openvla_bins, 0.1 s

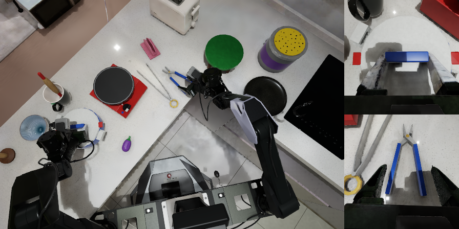R 64 -156 951, -65 -36 67, 62 -76 18, 75. L -396 55 854, -10 -53 84, 99 -13 3, 64. Camera 933, 0 -23 -97

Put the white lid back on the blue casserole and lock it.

128 128 128 128 128 128 192 129 128 128 129 131 143 97
